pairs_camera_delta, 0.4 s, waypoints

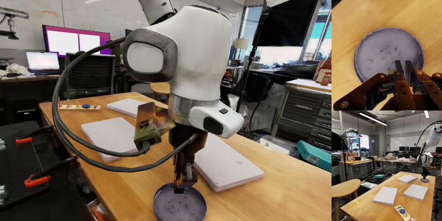R 30 168 388, -10 92 37, -8 -38 92, 8. Camera 333, 8 -94 -34

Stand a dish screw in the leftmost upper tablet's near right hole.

position x=-27 y=+8 z=-6 rotation rx=-2.4 ry=+5.3 rz=+1.3 grip=+1
